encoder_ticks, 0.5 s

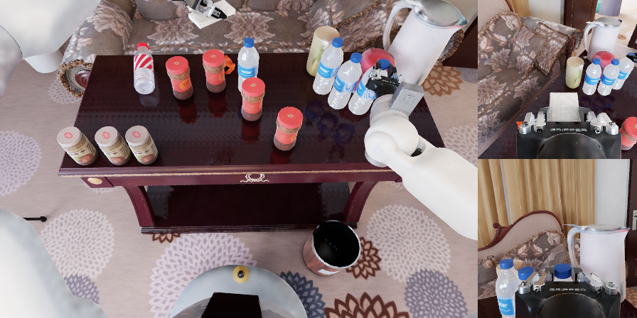R joints 21 25 -59 104 96 2 50, 705 -354 209, 97 -19 -16, -20 -98 -8, 29. L joints 107 73 -55 -57 -121 27 47, 719 84 335, 46 -58 -67, -78 -63 1, 50. Camera 74 -1 764, 49 3 -87, 5 -100 0
2287,2329,1378,3237,3135,2068,2618,29,3265,2882,1421,1403,668,2351,2583,50

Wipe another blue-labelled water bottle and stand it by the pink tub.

2282,2328,1371,3234,3133,2064,2621,0,3260,2880,1421,1404,668,2349,2581,7
